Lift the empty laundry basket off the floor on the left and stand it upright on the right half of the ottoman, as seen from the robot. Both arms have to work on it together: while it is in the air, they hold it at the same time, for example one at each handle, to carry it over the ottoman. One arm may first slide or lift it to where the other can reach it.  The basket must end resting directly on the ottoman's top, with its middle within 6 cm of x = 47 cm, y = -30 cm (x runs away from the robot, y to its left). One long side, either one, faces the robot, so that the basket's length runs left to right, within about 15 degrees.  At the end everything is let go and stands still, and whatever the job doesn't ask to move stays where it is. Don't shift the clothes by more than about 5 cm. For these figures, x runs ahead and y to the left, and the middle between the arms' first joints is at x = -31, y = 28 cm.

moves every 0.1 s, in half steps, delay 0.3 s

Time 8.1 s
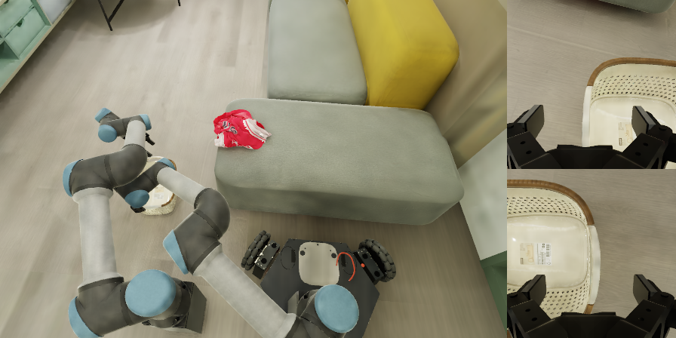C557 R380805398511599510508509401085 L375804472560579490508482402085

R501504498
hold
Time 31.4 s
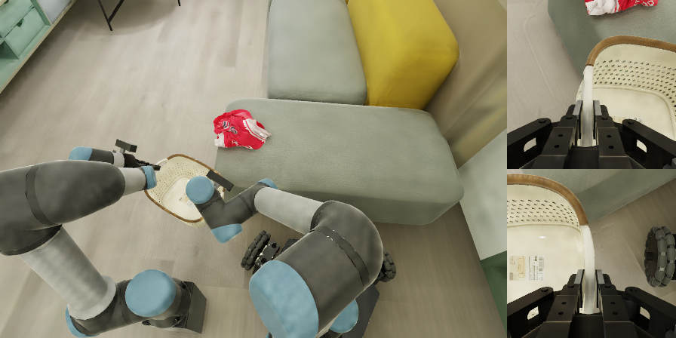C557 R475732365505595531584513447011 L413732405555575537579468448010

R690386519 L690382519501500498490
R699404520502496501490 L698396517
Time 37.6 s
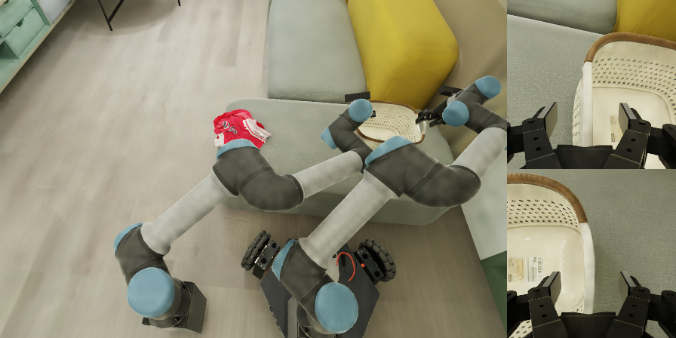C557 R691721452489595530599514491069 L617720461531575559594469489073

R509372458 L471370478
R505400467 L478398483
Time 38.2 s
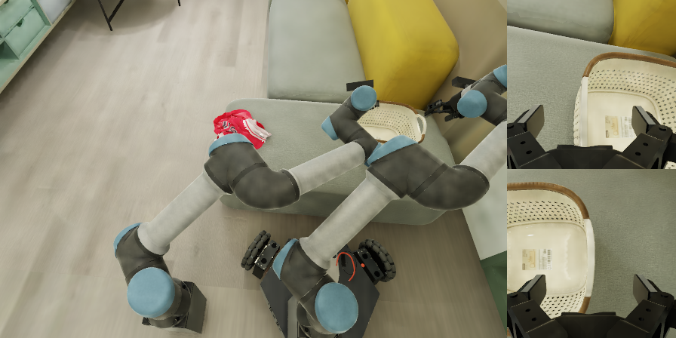C557 R692704446489595530598515491085 L613703458531575559595469489085

R501484496 L501486496
R499486497 L499488497
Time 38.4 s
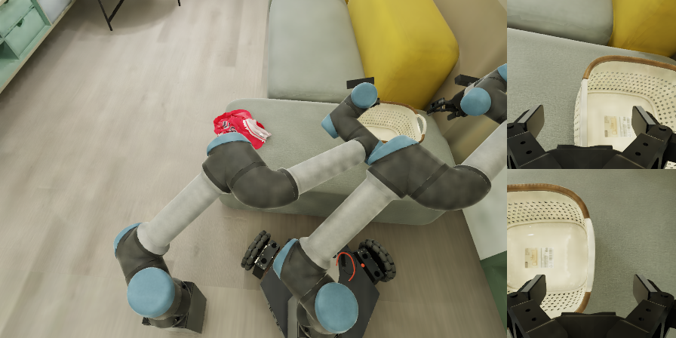C557 R692703446489595530598515491085 L613702457531575559595469489085

R499490497 L501492498
R498496499 L500496500
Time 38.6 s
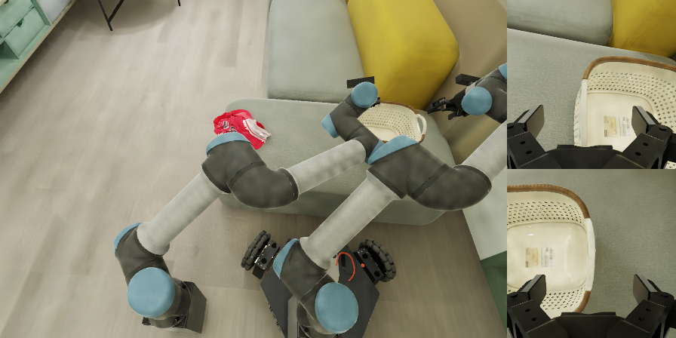C557 R692702446489595530598515491085 L613701457531575559595469489085

hold
hold
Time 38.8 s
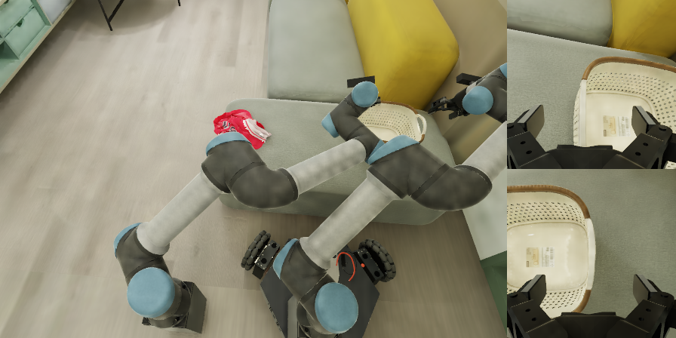C557 R692701446489595530599514491085 L613700457531575559594469489085

R500506500
R500506500
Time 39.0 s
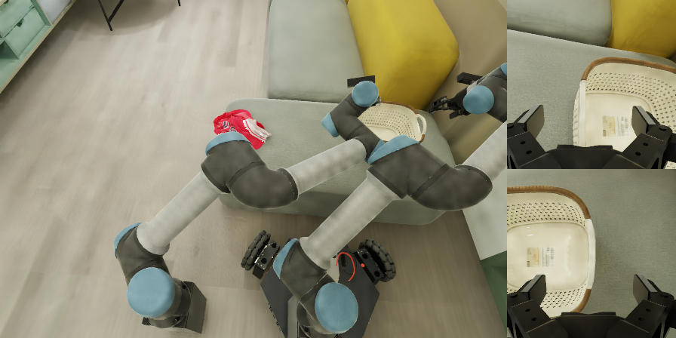C557 R692700445489595531599514491085 L613700457531575559594469489085

R500506500
R500504500
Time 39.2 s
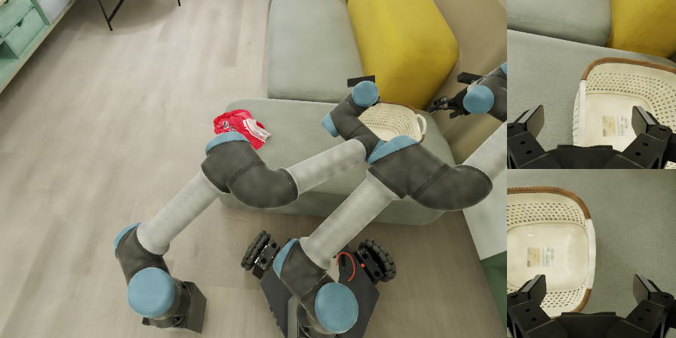C557 R692700445489595531599514491085 L613700457531575559594469489085

hold
hold
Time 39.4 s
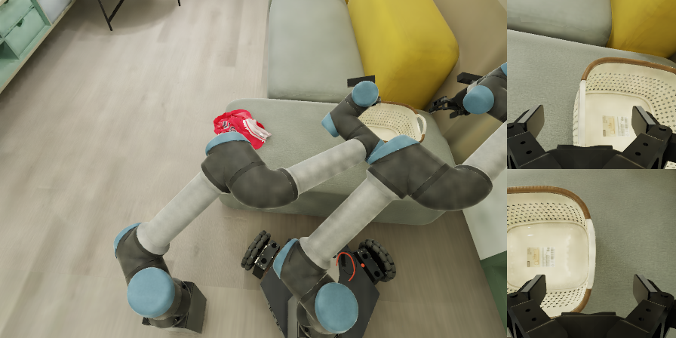C557 R692700445489595531599514491085 L613700457531575559594469489085

hold
hold
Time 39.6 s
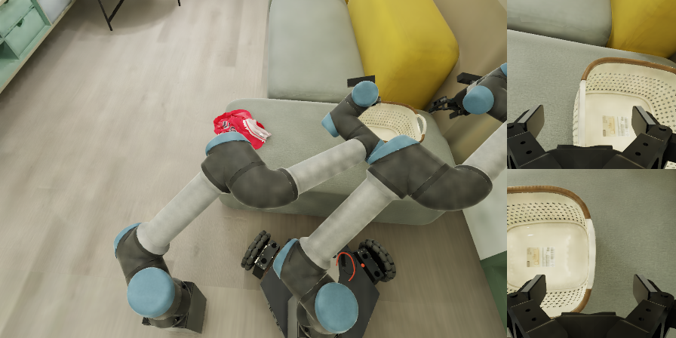C557 R692700445489595531599514491085 L613700457531575559594469489085

hold
hold
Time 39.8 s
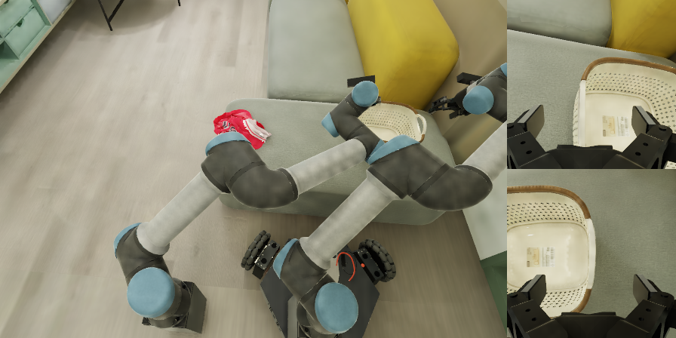C557 R692700445489595531599514491085 L613700457531575559594469489085

hold
hold
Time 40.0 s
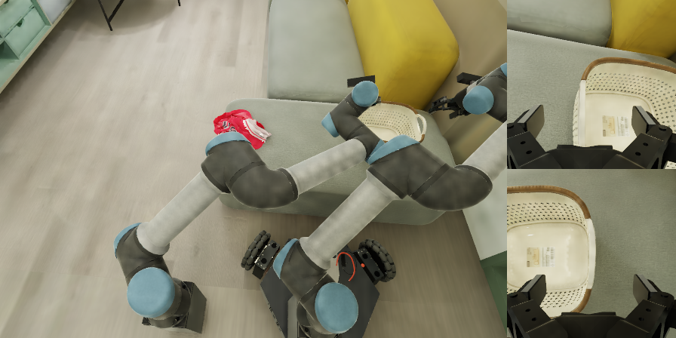C557 R692700445489595531599514491085 L613700457531575559594469489085

hold
hold
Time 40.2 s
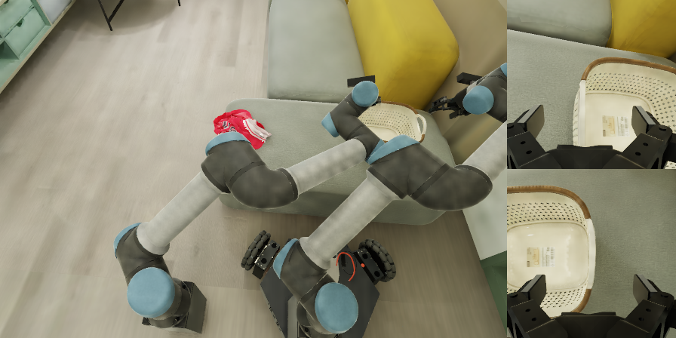C557 R692700445489595531599514491085 L613700457531575559594469489085

done
